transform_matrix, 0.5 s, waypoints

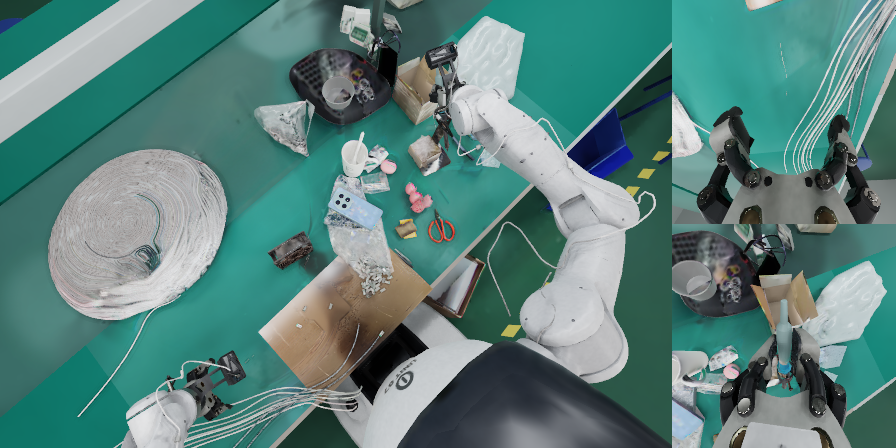R 520 -604 243, 62 -43 -66, -43 -89 18, 20. L 348 357 123, -2 -14 -99, -99 17 0, 107. Camera 284 4 1063, 17 -16 -97, -68 -73 0
right matrix: 0.660 -0.427 0.618 0.520 -0.172 -0.886 -0.430 -0.604 0.732 0.178 -0.658 0.243; gripper: 0.020
left matrix: -0.170 -0.985 -0.023 0.348 -0.975 0.172 -0.143 0.357 0.145 -0.002 -0.989 0.123; gripper: 0.107

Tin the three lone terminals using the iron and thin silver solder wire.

right matrix: 0.654 -0.434 0.620 0.518 -0.175 -0.884 -0.434 -0.604 0.736 0.175 -0.654 0.241; gripper: 0.048
left matrix: -0.171 -0.985 -0.024 0.348 -0.975 0.173 -0.142 0.357 0.144 -0.001 -0.990 0.123; gripper: 0.108
